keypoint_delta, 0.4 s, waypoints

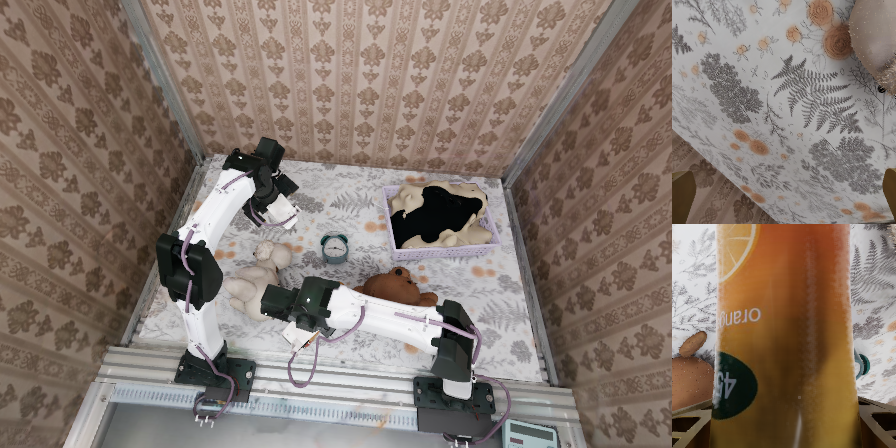R -18 787 261, 10 92 38, -76 -17 62, 51. L -158 768 548, 10 96 27, -68 26 -68, 97. Camera 962, 1 84 54, 100 -1 0

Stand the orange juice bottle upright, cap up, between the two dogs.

R486517536517438596570458536 L500500500497501497503499503
